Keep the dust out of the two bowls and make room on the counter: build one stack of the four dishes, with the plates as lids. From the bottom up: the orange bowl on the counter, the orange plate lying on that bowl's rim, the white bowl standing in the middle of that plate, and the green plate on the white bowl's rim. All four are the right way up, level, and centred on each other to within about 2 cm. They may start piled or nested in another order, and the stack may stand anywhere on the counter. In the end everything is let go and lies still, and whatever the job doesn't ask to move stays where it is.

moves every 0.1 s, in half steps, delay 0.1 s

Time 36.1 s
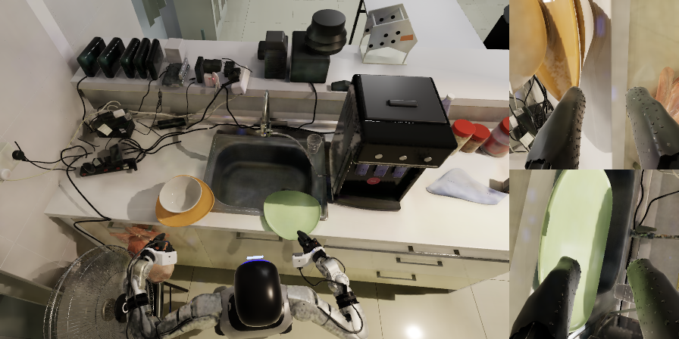C556 R542767353454536581488407535028e573751270 L412765350516558580491581443028e419741271

R539522488496512496500
R533524489494510497500
R529520491496508496500
R523518492496506496500
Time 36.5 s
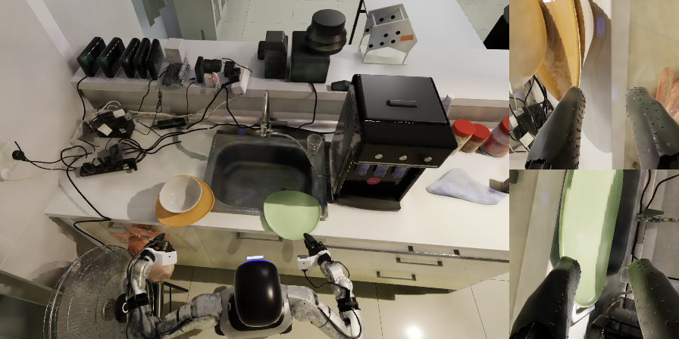C556 R547770352459537583489407536028e571752267 L412765350516558580491581443028e419741271

R521516492496506498500
R521516492496506498500
R521516492496506498500
R521516490496506498500
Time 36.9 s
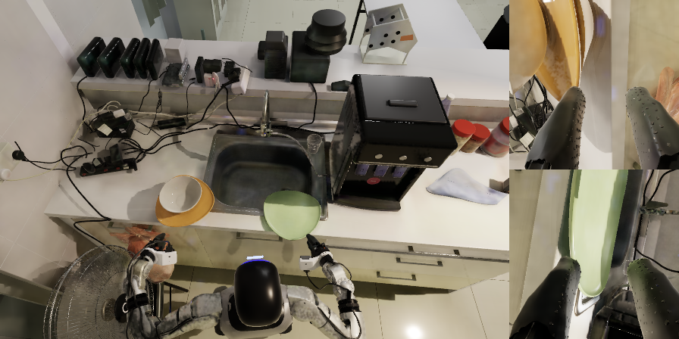C556 R550771351462538585489407536028e571752266 L412765350516558580491581443028e419741271

R515512492496504498500
R509510493
R506508495
R505508493
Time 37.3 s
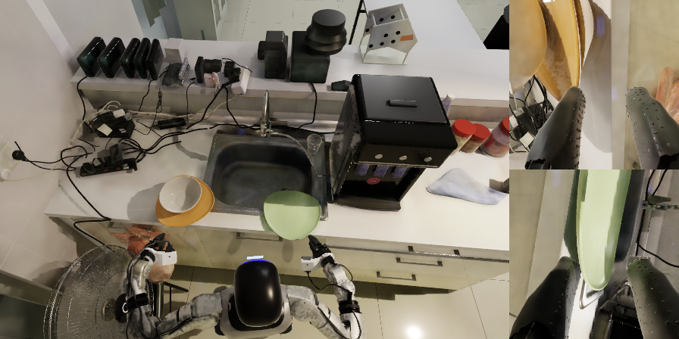C556 R551772351464538585489408537028e570752266 L412765350516558580491581443028e419741271

R505508493
R505508493
R504504498
hold
hold
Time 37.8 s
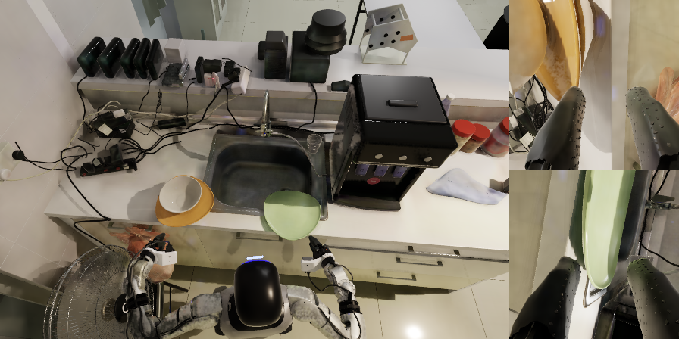C556 R552773350464539585488408538028e571751265 L412765350516558580491581443028e419741271

hold
R493516513
R488530525498500500500
R488532521
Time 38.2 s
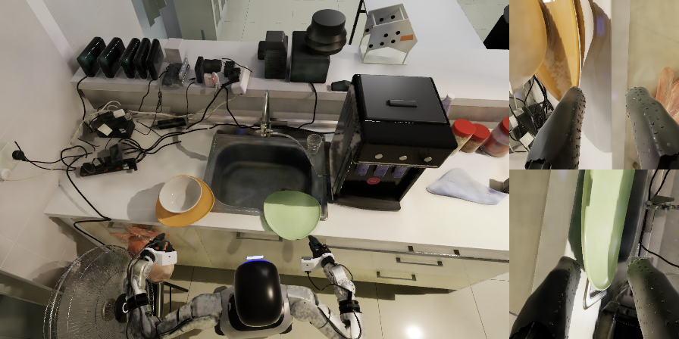C556 R551774352463539585489408537028e571752266 L412765350516558580491581443028e419741271

R488530519494500499500
R488524519
R488520521
R490520517
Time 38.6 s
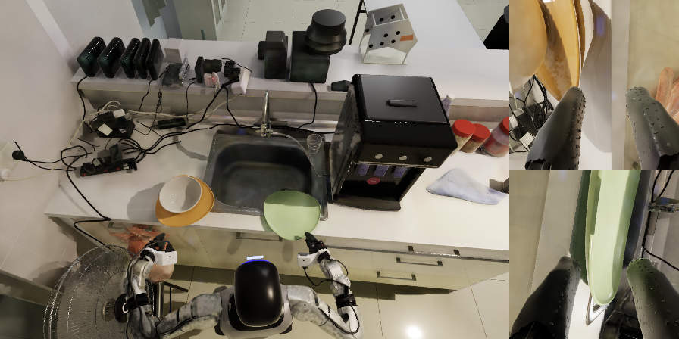C556 R549778357463539584490408538028e571755272 L412765350516558580491581443028e419741271

R491516513
R491514511
R491514511
R491512511
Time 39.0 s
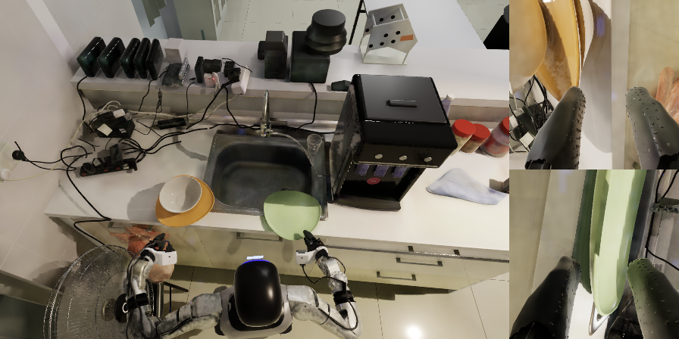C556 R548779359464540584490408539028e571757274 L412765350516558580491581443028e419741271

R491512511
R493510509
R494506505
R496506500
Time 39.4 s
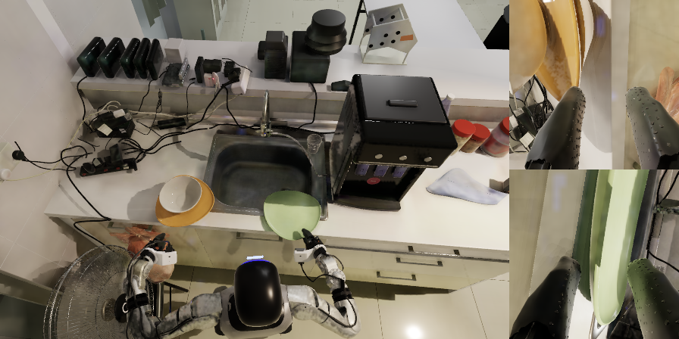C556 R547780361463540584489409539028e571758276 L412765350516558580491581443028e419741271

R496502500
R496502500
R496502500
hold
hold
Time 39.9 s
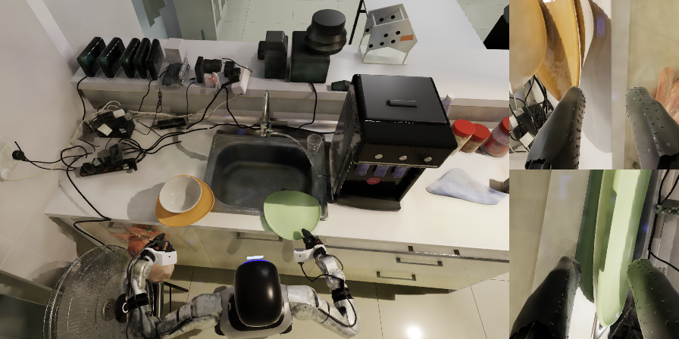C556 R547781361463541584489409540028e571758276 L412765350516558580491581443028e419741271

hold
hold
R500500500500500500472
R500500500500500500472
